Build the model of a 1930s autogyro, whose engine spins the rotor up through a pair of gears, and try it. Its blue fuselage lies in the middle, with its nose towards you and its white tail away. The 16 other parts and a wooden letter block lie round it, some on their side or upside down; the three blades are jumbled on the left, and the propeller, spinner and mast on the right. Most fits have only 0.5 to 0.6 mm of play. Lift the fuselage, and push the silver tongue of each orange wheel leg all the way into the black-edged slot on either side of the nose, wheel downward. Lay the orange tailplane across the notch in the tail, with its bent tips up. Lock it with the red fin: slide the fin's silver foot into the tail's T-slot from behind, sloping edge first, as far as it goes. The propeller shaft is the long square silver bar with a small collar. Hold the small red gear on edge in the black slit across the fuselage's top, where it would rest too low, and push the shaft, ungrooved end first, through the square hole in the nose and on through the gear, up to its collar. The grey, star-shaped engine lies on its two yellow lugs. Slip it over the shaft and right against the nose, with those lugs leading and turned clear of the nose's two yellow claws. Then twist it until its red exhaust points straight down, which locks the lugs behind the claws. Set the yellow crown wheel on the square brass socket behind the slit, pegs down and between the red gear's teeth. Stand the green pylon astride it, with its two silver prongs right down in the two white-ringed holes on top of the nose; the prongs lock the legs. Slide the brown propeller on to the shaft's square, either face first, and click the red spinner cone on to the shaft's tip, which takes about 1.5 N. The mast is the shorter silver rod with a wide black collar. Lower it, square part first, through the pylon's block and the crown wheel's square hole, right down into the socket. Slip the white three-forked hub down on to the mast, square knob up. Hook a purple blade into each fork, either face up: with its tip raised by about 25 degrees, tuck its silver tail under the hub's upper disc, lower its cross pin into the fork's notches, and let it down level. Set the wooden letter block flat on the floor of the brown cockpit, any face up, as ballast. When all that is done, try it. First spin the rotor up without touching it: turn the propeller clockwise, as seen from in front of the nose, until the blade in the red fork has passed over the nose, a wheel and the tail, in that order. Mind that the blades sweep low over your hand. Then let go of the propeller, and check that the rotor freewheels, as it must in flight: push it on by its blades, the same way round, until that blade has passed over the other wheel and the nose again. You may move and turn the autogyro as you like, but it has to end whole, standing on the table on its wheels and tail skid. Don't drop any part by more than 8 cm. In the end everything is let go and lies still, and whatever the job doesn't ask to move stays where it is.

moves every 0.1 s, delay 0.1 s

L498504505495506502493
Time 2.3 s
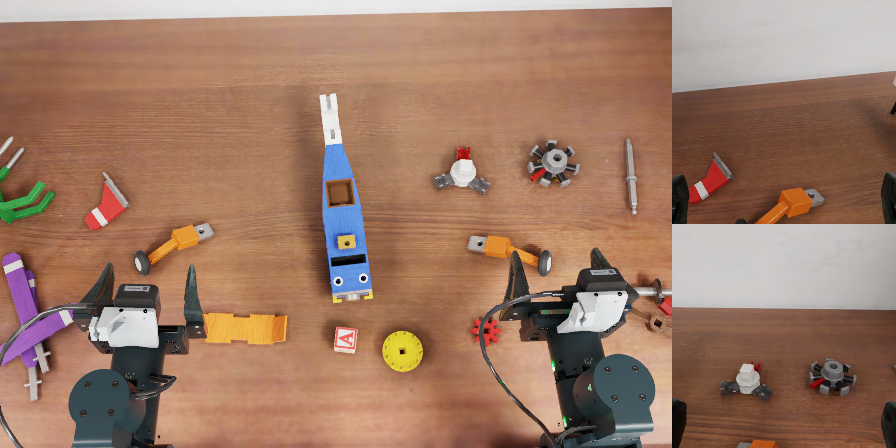C569 R566682309496512599600502504095 L443685308497512599600507503095

L497508509490511505493
R486504505493500499500 L500512512485517507489
R472508509486499499500 L509502512487523508492
R478504510487502499500 L512491510494522507500
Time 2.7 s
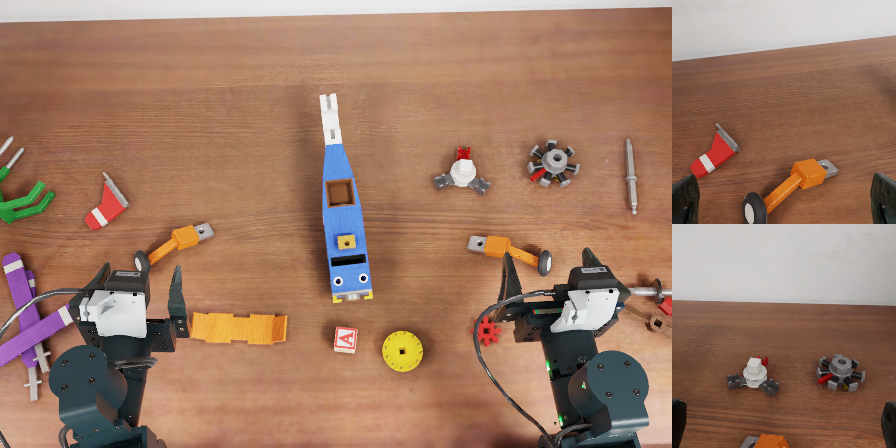C569 R561685310491519598600501509095 L439692310499529596600508498083

R485493512490508500496 L511489511496522508492
R482490515490509500495 L508491513495522508492
R483490514491507501500 L505491512496518508500
R482491515491508501500 L504494511496519508493
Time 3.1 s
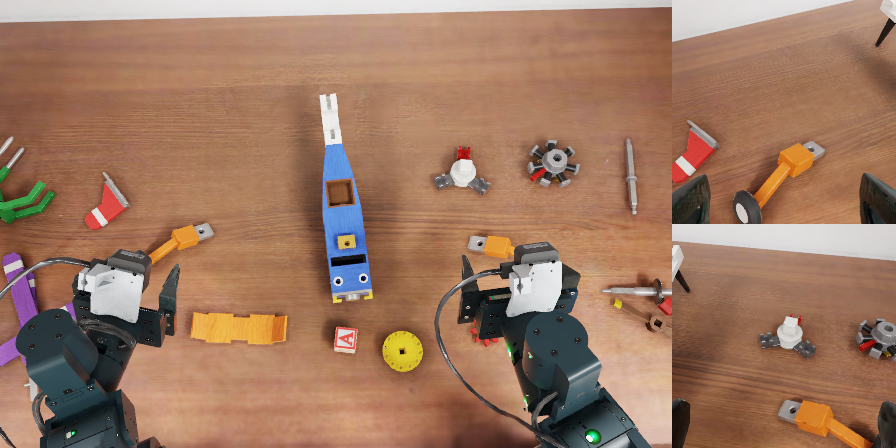C569 R551690312489539591599498512091 L440694312514541590598510480074

R476491516489507502500 L502495512495519509493
R478492514491506502500 L501493512496517508500
R476494515490506503495 L500493513497518509492
R471496516488505502495 L499495514495518509492
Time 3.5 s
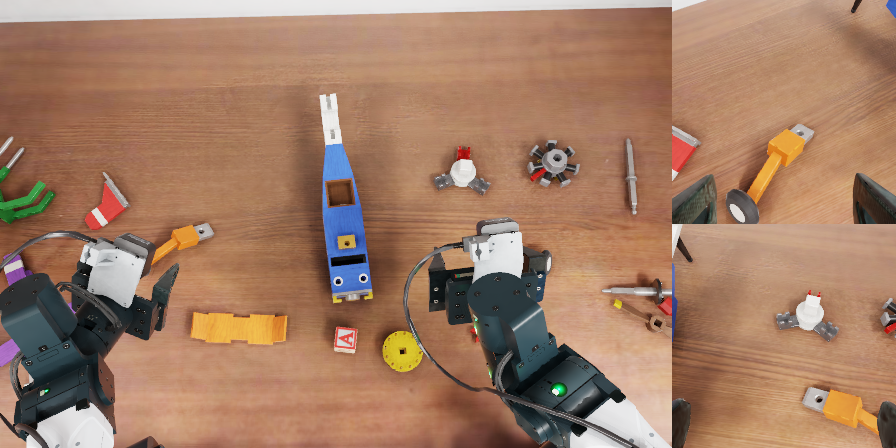C569 R543692315493554584599496511090 L440697314525553581593510465065

R472491516491504503500 L498493514497516508500
R470494516490504503500 L497495515497516508492
R466496516488503503500 L496496515496518508492
R468494516491502504500 L496494515498515508500
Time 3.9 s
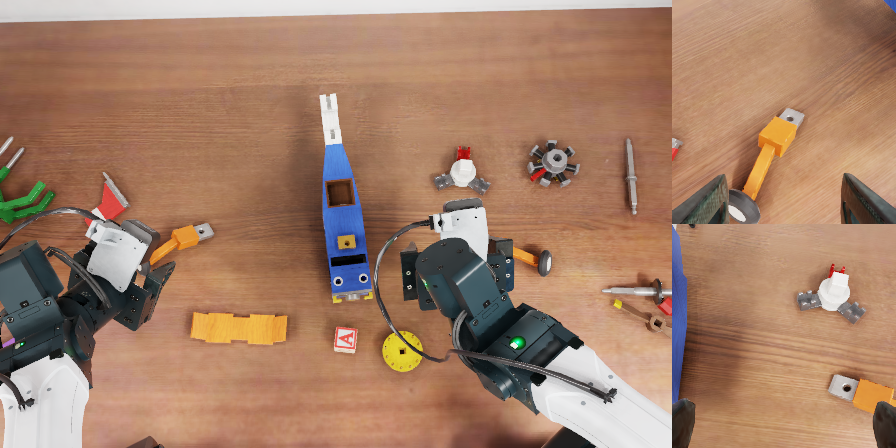C569 R534694318497568573599494510086 L440700316534564569587508451054

R465497516490502505500 L495495516498516508500
R461499515486501504500 L495498516495517508500
R464498514489501504500 L495499516497515507500
R461499514488501504500 L494500516497516509500
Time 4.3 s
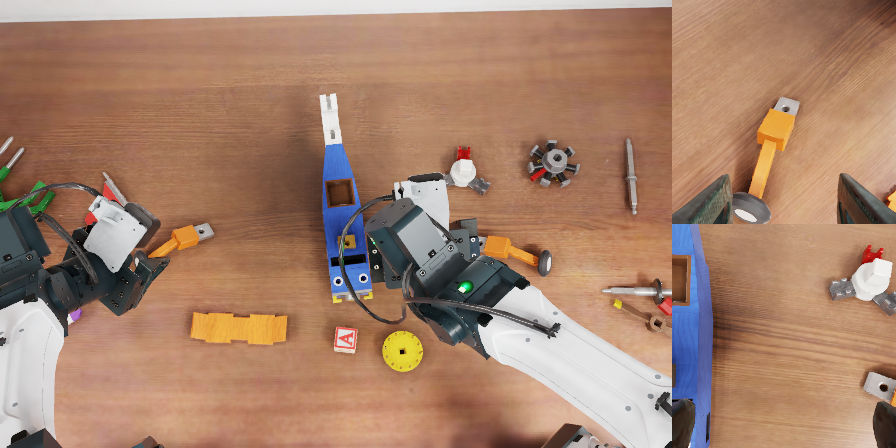C569 R523697323498581559599495510086 L438702320540573555578505437052

R459500514486501503500 L496501515494517509500
R463500514489500504500 L495500516496515508500
R463502513489500504500 L494502516497515508500
R466501511488500503500 L495502514496514507500
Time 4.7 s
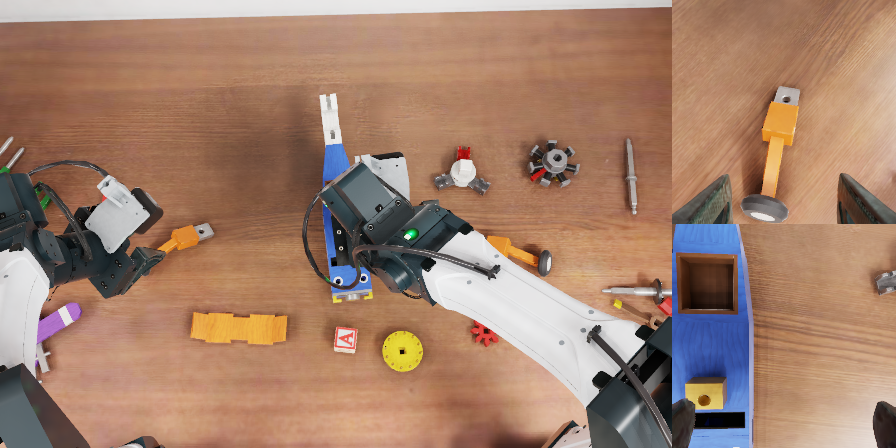C569 R515698325500588547599495511086 L437704322542580543570502428052

R464501513489500503500 L496503514495514506500
R471501509492500504500 L497501512497512505500
R479504508495501504500 L500504512500509504500
R485506508497501503500 L502506511501507503500
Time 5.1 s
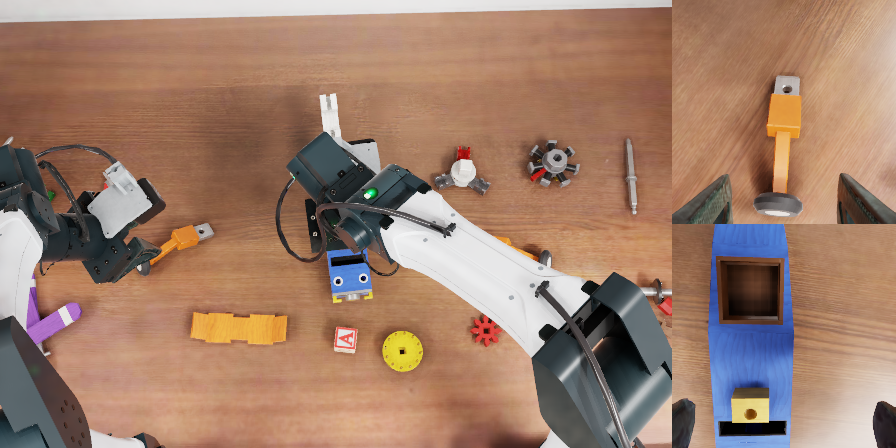C569 R507700328499594535599497511086 L436706324542585532561500421052

R488508508 L504508510501505502500
R490508508 L503506510501504501500
R491506508499501502500 L503505511501504501500
R490505510 L504505510501504501500
